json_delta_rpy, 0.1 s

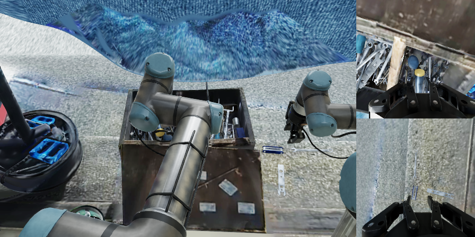R 550 -382 147, 14 -3 -99, -95 28 -15, 53. L 633 97 284, 24 0 -97, -2 100 0, 39. Camera -93 263 1097, 65 -21 -73, -31 -95 0

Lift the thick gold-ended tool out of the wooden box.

{"right": {"position": {"x": -10.0, "y": -1.0, "z": 23.7}, "rotation": {"roll": 3.4, "pitch": 0.7, "yaw": 2.9}, "grip": 0.60}, "left": {"position": {"x": -0.4, "y": -0.1, "z": 0.0}, "grip": 0.00}}
